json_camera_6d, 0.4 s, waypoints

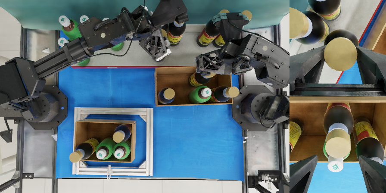R 226 -88 601, 2 7 100, 100 -3 -1, 54. L 49 -190 593, 43 -17 89, 47 88 -6, 35. Camera 870, -2 -6 -100
{"right": {"position": [0.226, -0.088, 0.601], "rotation": [-0.026, -0.997, 0.067, 1.000, -0.027, -0.014], "gripper": 0.054}, "left": {"position": [0.049, -0.190, 0.593], "rotation": [0.773, -0.437, -0.460, 0.466, 0.883, -0.056], "gripper": 0.035}}

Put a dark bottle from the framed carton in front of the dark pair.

{"right": {"position": [0.227, -0.086, 0.639], "rotation": [-0.027, -0.997, 0.067, 1.000, -0.028, -0.014], "gripper": 0.054}, "left": {"position": [0.048, -0.189, 0.611], "rotation": [0.773, -0.437, -0.460, 0.465, 0.883, -0.056], "gripper": 0.000}}
